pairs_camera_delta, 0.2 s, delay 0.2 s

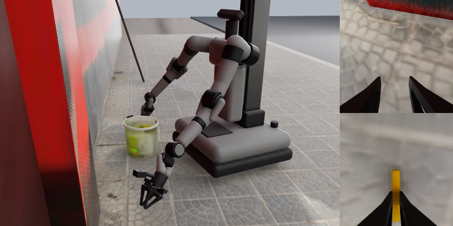R -191 132 2142, -26 93 25, -27 -32 91, 9. L -98 353 1272, -51 83 -22, -48 -7 87, 35. Base. Camera 876, 0 -94 -34

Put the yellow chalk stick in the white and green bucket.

R: position x=+3 y=-57 z=-34 rotation rx=+1.7 ry=-9.3 rz=-5.4 grip=-9 | L: position x=+0 y=+0 z=+0 rotation rx=-0.1 ry=+0.0 rz=+0.0 grip=-1 | base forward=+0 left=+0 turn_left=+0.0
